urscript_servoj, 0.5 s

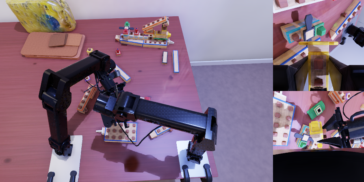R joints 74 100 95 -68 27 -38, 174 39 187, 50 13 -86, 81 28 52, 48. L joints -28 116 88 -84 48 -1, 218 50 120, -55 -54 -64, -5 -74 67, 31. Camera -110 -43 851, 47 2 -88, 4 -100 0
servoj([1.2973, 1.7465, 1.6593, -1.1923, 0.4645, -0.6601]) # right
rq_move(114) # right
servoj([-0.4899, 2.0287, 1.5384, -1.4629, 0.8361, -0.0220]) # left
rq_move(164) # left

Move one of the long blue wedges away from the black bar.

servoj([1.1233, 1.5761, 1.4609, -1.0914, 0.4362, -0.5650]) # right
rq_move(77) # right
servoj([-0.4357, 1.9972, 1.5468, -1.3580, 0.6717, -0.1116]) # left
rq_move(255) # left
